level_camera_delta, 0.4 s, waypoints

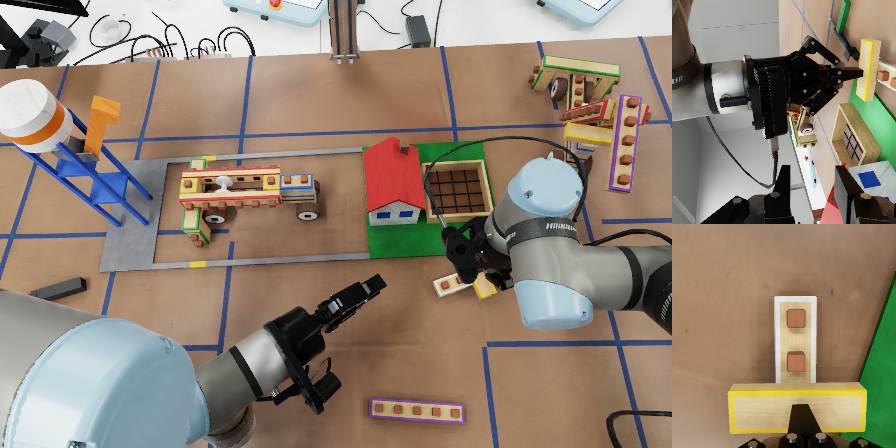R 228 780 253, 0 100 0, -33 0 95, 0. L 25 643 182, 80 20 56, -22 97 -3, 32. Camera 828, -5 91 41, 100 5 0

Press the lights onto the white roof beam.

R500506498500501500501 L501500500500500501500
